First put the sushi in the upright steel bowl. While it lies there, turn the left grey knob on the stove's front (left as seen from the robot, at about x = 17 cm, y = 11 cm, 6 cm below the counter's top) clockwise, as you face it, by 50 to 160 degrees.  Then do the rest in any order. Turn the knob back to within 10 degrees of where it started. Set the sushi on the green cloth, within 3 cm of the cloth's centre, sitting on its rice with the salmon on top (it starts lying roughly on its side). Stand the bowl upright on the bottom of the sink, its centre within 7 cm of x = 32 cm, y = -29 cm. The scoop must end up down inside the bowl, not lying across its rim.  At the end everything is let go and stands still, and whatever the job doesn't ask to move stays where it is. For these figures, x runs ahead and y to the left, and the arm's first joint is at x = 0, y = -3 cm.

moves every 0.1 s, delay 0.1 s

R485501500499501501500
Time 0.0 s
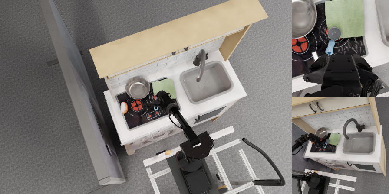C572 R520798339505599514400506493052

R472504497497501500500
R455504498496502501500
R444507497494502501500
R437508497494502501500
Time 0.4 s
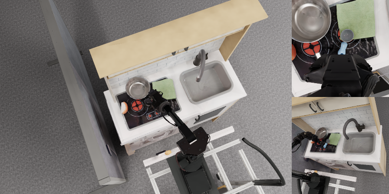C572 R504798341503599512400503498052

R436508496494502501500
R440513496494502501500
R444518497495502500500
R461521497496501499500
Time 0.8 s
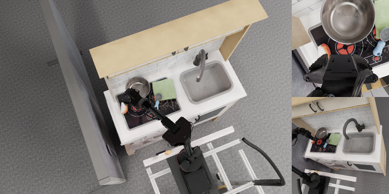C572 R483800341500600507400500503052

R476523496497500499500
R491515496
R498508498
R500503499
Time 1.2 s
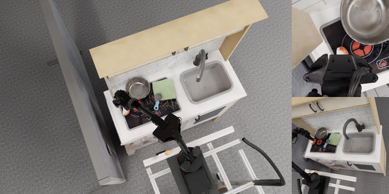C572 R474806340501600504400501503052

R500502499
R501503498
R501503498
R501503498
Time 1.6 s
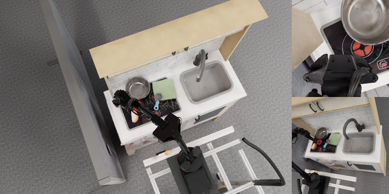C572 R474806340501600504400501503052

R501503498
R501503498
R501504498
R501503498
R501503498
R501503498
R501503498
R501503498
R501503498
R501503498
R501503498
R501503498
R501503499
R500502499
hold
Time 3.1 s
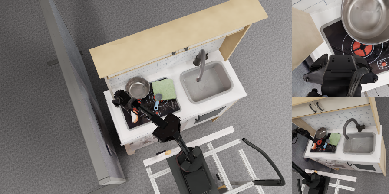C572 R474806340501600503400501503052

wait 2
R508501494499498500500
R515501488500495500500
R524501480500492500500
R528498477500490500500
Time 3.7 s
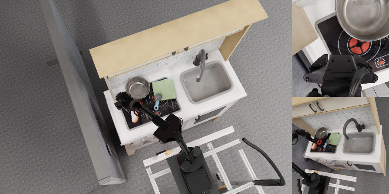C572 R478808336502600502400502501052

R525497480500491500500
R519497484501493501500
R510498491501496501500
R504498497
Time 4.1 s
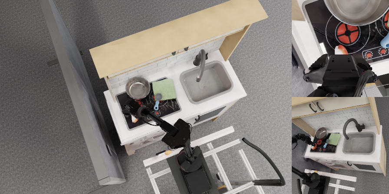C572 R486807329501600502400502491052

hold
hold
hold
hold
R501502500
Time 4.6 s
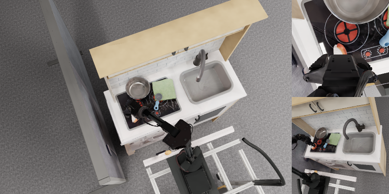C572 R486807329501600502401501490052

R501506500
R501505500
R501506500
R501508500
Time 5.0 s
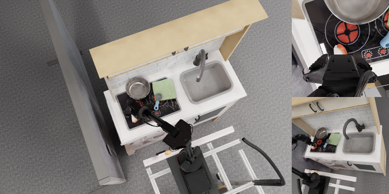C572 R486808329500600504401500489052

R501508499
R502509499
R501509499
R501508499
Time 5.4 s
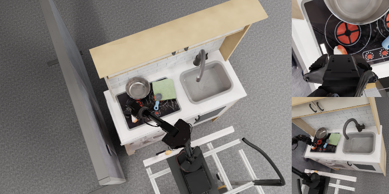C572 R486810329499600504401500489052

R501508499
R501509498
R501509498
R502509498
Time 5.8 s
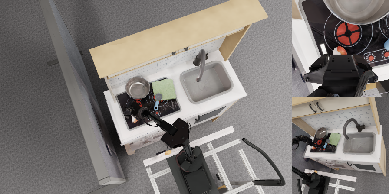C572 R486812329500600504401500489052

R501509499
R501509498
R501509498
R501509498
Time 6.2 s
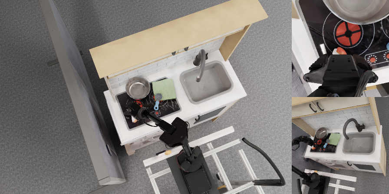C572 R486815329500600504401500489052

R501508499
R501509498
R500509498
R500500500500500500500
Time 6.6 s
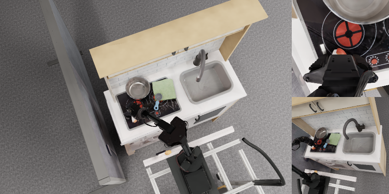C572 R486816329500600504401500489052

R500500500
R500502500
R500502499
R500500500500500500492
R500498499500500500492
R500499499500500500473
R500500499500500499477
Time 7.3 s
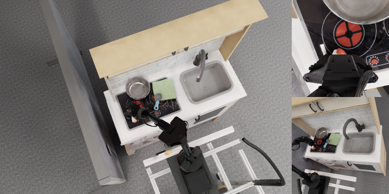C572 R486816329499600504401500489035

R501501499499500499487
R501501499499500499491
R500501500500500500491
R500501500500500500491
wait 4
R500491500
R500482500
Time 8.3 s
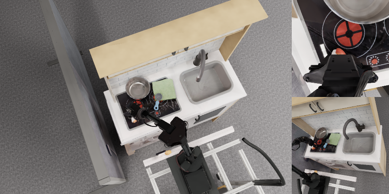C572 R486816329500600504401500489032

R500465501500499500490
R499452503500496501490
R501459529501492502490
R505473551501491501490
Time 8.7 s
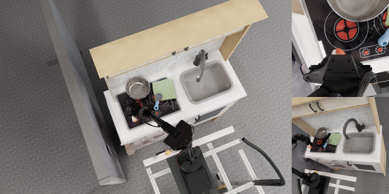C572 R486804329501600502402502482032

R509488565501493501490
R511500567500493500490
R510508558499493500490
R509513550499494500490
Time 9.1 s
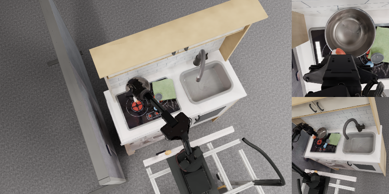C572 R488798352500600504406501467031

R506523530
R504532514
R502530503
R501526500
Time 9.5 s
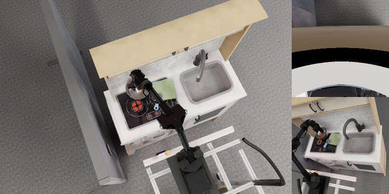C572 R490807363500600503407501464031

R501521500
R501518500
R501512500500500500514
R501506499499500499513
